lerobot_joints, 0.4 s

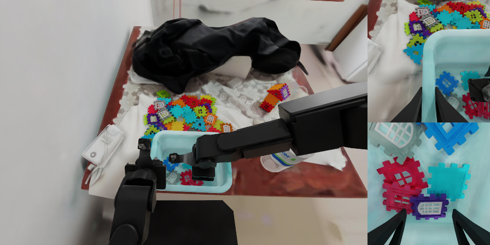R joints -54 21 113 -99 -51 -7 65, 363 -41 31, -1 0 -100, 100 -4 -1, 64. L joints -28 -3 -24 122 -11 19 -51, 362 114 120, 70 -3 -71, -4 -100 0, 16. Torso joints 0. Base. Camera 216 25 609, 50 -1 -87, 0 -100 1
{"right_j1.pos": -53.9, "right_j2.pos": 21.0, "right_j3.pos": 112.9, "right_j4.pos": -99.3, "right_j5.pos": -50.7, "right_j6.pos": -6.8, "right_j7.pos": 65.2, "right_grip.pos": 64, "left_j1.pos": -27.5, "left_j2.pos": -2.8, "left_j3.pos": -23.8, "left_j4.pos": 121.8, "left_j5.pos": -10.5, "left_j6.pos": 19.1, "left_j7.pos": -50.8, "left_grip.pos": 16, "t1.pos": 0.0, "forward.pos": 0.0, "left.pos": 0.0, "turn_left.pos": 0.0}

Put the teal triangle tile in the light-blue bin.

{"right_j1.pos": -54.1, "right_j2.pos": 21.0, "right_j3.pos": 112.5, "right_j4.pos": -101.6, "right_j5.pos": -50.8, "right_j6.pos": -7.6, "right_j7.pos": 67.8, "right_grip.pos": 65, "left_j1.pos": -27.5, "left_j2.pos": -2.8, "left_j3.pos": -23.8, "left_j4.pos": 121.8, "left_j5.pos": -10.5, "left_j6.pos": 19.1, "left_j7.pos": -50.8, "left_grip.pos": 11, "t1.pos": 0.0, "forward.pos": 0.0, "left.pos": 0.0, "turn_left.pos": 0.0}
